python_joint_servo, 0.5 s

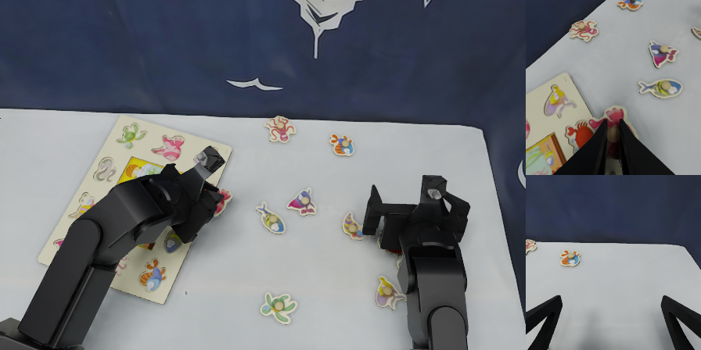R joints 5 6 -1 -104 -6 0 31, 435 -237 64, 92 0 -39, 0 -100 0, 99. L joints 12 -15 -20 99 22 -28 -60, 425 65 59, 49 -51 -71, -77 -64 -7, 12. Camera 96 -21 747, 47 1 -88, 3 -100 0
right.servo_j([0.092, 0.102, -0.025, -1.816, -0.104, 0.001, 0.547])
right.gripper.move(0.099)
left.servo_j([0.212, -0.255, -0.344, 1.727, 0.377, -0.485, -1.043])
left.gripper.move(0.012)

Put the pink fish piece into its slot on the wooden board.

left.servo_j([0.256, -0.312, -0.257, 1.683, 0.383, -0.442, -1.050])
left.gripper.move(0.000)
